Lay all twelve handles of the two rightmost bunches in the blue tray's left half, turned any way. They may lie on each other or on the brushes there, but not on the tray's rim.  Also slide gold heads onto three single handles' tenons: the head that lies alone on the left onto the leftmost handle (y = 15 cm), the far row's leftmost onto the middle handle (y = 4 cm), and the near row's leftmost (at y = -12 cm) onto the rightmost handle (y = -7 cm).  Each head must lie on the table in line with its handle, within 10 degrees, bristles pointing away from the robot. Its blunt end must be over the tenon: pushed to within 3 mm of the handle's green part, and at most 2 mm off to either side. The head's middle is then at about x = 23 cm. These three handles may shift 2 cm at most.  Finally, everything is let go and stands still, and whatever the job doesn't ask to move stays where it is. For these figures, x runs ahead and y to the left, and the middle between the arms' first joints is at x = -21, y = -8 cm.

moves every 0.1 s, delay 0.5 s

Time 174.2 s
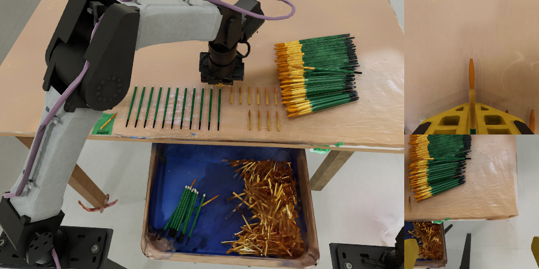C557 R594566335504589545600500492095 L506639377501595531600502492004

L500503500
L500503500
L500503500
L500503500
L499503500
L500503500
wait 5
L500499500500500500514
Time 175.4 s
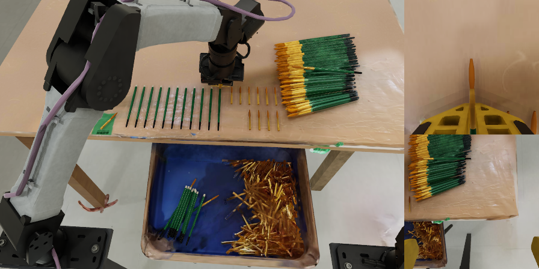C557 R594566335504589545600500492095 L506640377500595531600502492004

L500499500500500500510
L500499500500500500505
hold
hold
hold
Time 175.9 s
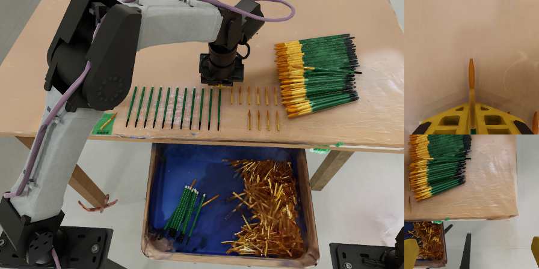C557 R594566335504589545600500492095 L506640377500595531600502492006

hold
L504478501504500497500
L507458501508500494500
L510459492506500495511
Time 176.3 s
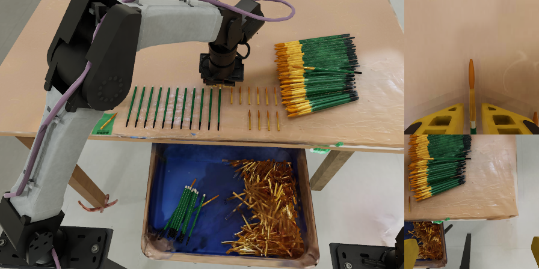C557 R594566335504589545600500492095 L506640377500595531600502492014

L511461485505500496511
L509470480503500498507
L505481480
L500487483500498501500
L496488487
L496485490
L497485491
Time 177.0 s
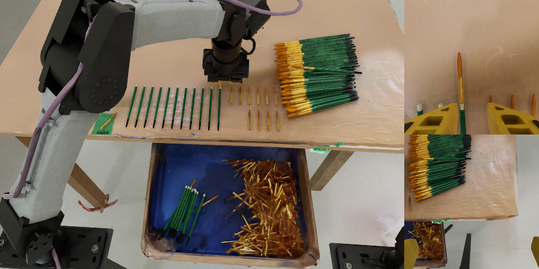C557 R594566335504589545600500492095 L510634375503594533600500491025

L498485490501498500500
L499483490
L499482492
L499482496503498499500
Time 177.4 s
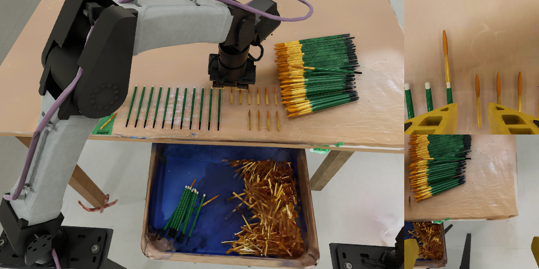C557 R594566335504589545600500492095 L512634370502595531599501490025

L498481499503498498500
L497481500503498498500
L497481501503499498500
L497481501503499498500
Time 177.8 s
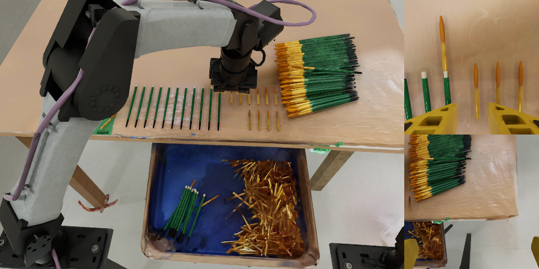C557 R594566335504589545600500492095 L512635367501595530600502490025

L497483501503499498500
L497490501
L497499500
L498506500
